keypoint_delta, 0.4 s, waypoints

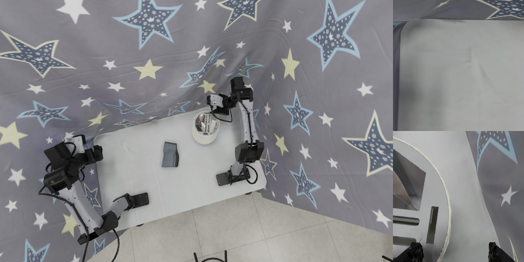R 84 932 359, -66 75 4, -1 -5 100, 43. L -486 849 119, -11 86 49, 97 -1 24, 94. Camera 1163, 0 97 24, 100 0 0

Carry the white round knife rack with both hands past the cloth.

R496497496493489494490494485
